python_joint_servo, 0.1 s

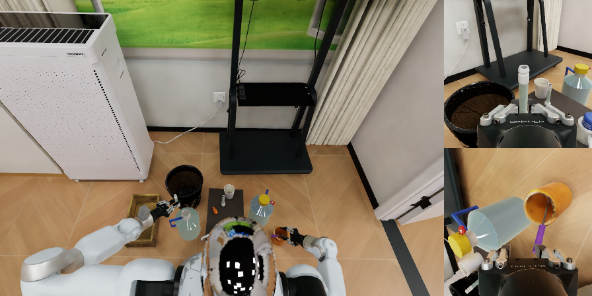R joints -86 60 42 90 135 -36 45, 374 -316 223, 51 46 -72, -78 -9 -62, 43. L joints 46 -7 36 -103 -62 -19 9, 455 262 391, 70 -58 -42, -64 -77 -1, 15. Camera -104 36 1549, 63 0 -78, 4 -100 2
right.servo_j([-1.508, 1.048, 0.741, 1.579, 2.360, -0.627, 0.786])
right.gripper.move(0.043)
left.servo_j([0.796, -0.130, 0.627, -1.798, -1.077, -0.329, 0.162])
left.gripper.move(0.015)

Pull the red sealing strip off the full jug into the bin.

right.servo_j([-1.437, 0.869, 0.575, 1.554, 2.218, -0.716, 0.593])
right.gripper.move(0.044)
left.gripper.move(0.000)
